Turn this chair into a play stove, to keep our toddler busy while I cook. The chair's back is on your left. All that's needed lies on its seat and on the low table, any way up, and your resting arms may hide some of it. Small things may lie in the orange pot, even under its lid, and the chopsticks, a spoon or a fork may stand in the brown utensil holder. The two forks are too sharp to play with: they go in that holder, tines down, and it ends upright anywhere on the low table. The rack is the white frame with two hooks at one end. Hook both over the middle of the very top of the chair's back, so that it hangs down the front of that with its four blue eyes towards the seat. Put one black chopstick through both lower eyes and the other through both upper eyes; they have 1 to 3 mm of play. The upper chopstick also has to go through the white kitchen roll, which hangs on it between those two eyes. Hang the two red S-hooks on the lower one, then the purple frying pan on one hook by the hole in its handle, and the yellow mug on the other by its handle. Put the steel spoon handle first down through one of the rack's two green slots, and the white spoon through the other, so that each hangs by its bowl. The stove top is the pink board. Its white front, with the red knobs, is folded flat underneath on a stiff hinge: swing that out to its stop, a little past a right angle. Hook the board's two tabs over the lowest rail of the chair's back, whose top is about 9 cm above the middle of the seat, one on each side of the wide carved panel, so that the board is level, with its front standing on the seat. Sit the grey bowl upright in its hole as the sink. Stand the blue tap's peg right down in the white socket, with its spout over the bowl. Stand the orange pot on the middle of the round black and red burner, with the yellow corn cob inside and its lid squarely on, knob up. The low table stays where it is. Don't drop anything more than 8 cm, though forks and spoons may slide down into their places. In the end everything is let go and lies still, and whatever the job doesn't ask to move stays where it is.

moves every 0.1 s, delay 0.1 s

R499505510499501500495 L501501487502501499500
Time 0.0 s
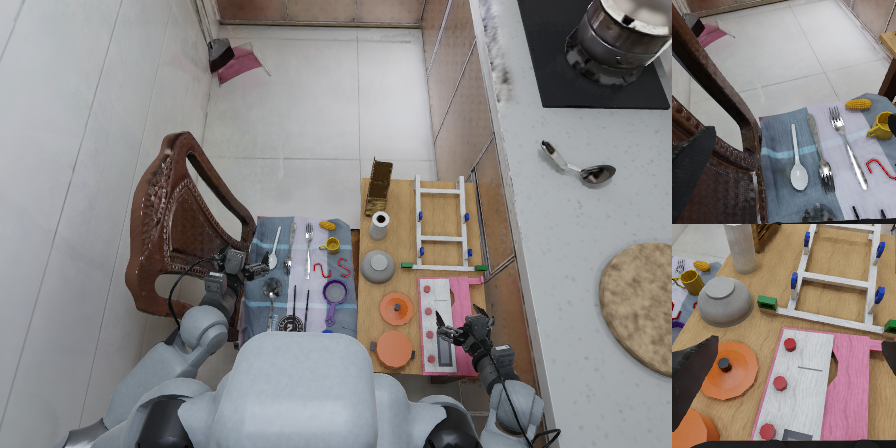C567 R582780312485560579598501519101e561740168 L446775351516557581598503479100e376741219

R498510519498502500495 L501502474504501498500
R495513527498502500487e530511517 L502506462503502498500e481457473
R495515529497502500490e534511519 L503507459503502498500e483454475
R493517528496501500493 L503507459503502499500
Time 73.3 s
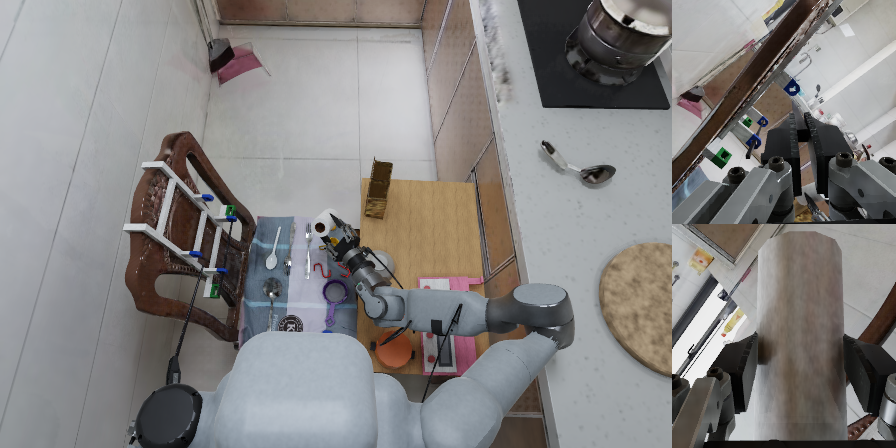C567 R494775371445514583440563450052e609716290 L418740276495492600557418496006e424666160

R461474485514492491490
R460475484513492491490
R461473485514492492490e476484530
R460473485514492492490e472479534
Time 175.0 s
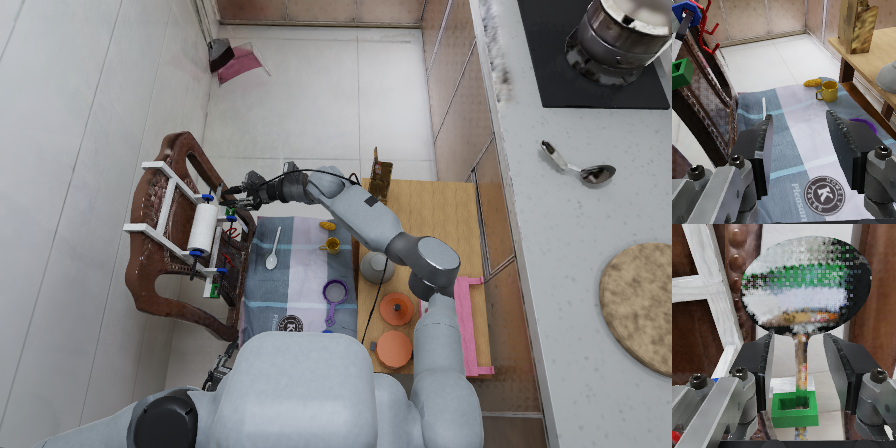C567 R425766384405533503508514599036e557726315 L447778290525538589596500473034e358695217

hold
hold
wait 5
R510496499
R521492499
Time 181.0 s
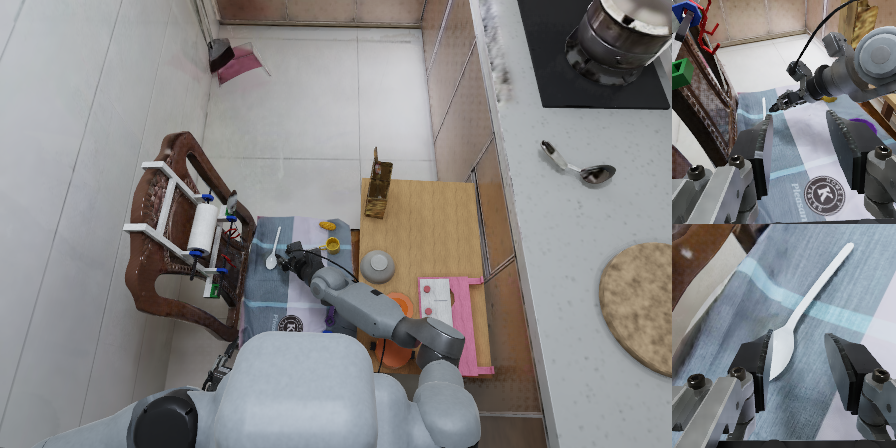C567 R459846372448568552584532544036e565763279 L447778290525538589596500473034e358695217

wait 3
R494507505
R489514511499499500500
R490511509
R495509511
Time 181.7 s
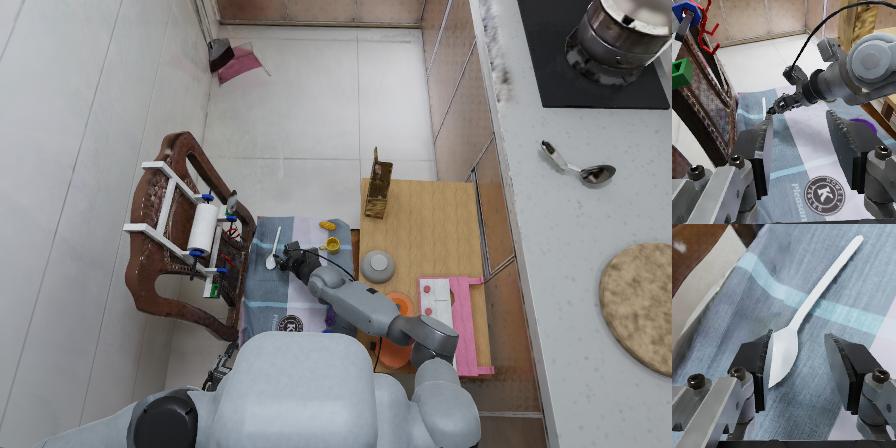C567 R456849374447568551584532544036e561763281 L447778290525538589596500473034e358695217

R494511509
R492510508
R494509507
R497506506
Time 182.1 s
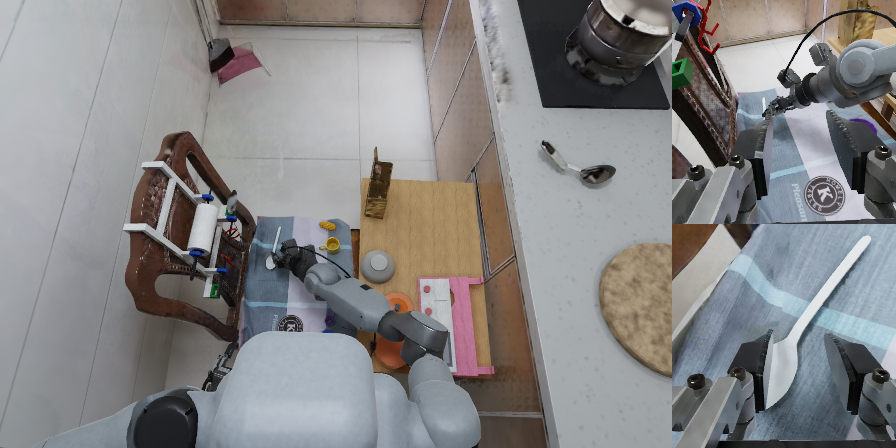C567 R454853377447568551584532544036e556762283 L447778290525538589596500473034e358695217

R497505504e494495508
R497504504e494495509
R496504504
R496503504
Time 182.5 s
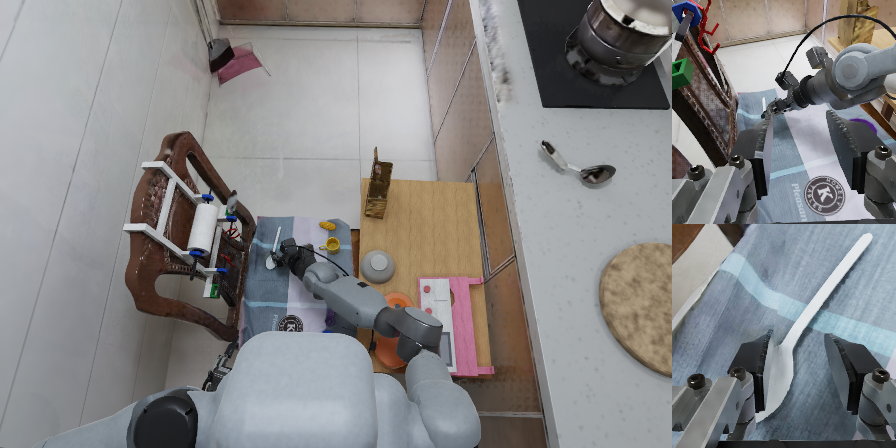C567 R453855379448569551584532544036e553761285 L447778290525538589596500473034e358695217

R495503504
R496503504
R498502502499500500463
R499500501499500500463
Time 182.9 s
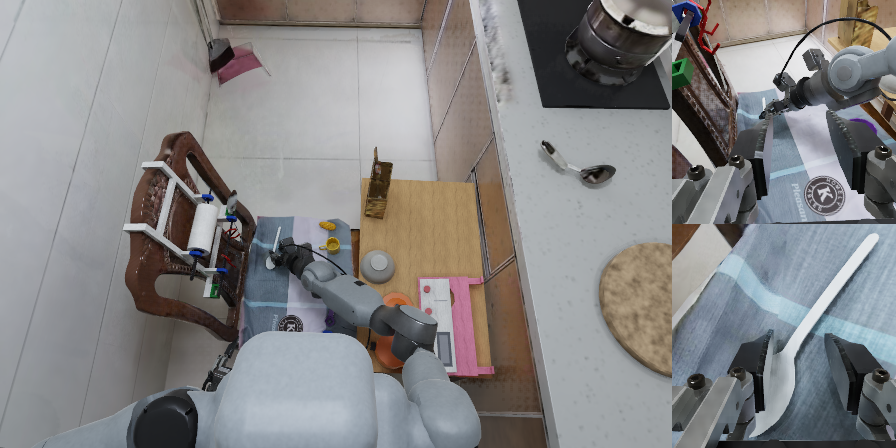C567 R452857380448569551584532544031e550761286 L447778290525538589596500473034e358695217

R499499501500500500474
R499499501500500500490
R500500500500500500490
R500501500500500500491
